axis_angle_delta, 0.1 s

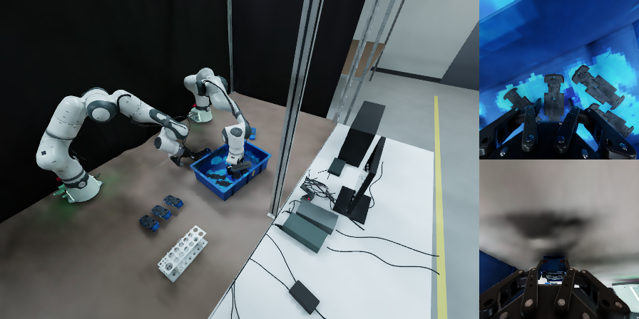R 319 102 22, 16 68 -72, -97 24 0, 50. L 651 122 12, -1 0 -100, -53 -85 0, 62. Camera 1220 -664 1020, -43 61 -67, 82 58 0

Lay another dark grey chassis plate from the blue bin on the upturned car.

right position: 0.0 0.0 0.0; gripper: 1.0
left position: 0.3 -0.2 -0.4; rotation: -0.06 0.01 -1.00 0.4; gripper: 2.2
